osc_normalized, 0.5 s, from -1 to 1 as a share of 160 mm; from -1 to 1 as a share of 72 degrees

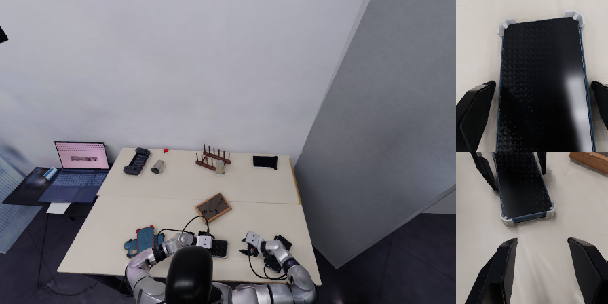R 233 -161 82, 25 78 -58, 95 -32 -2, 44. L 248 -16 27, 4 -72 -69, -98 11 -17, 82. Camera -101 -68 1036, 70 -3 -71, -2 -100 2

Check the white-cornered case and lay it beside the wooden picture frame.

[0.000, 0.000, 0.000, 0.000, 0.000, 0.000, -0.08, 0.035, -0.004, -0.030, 0.010, 0.067, 0.004, -1.00]
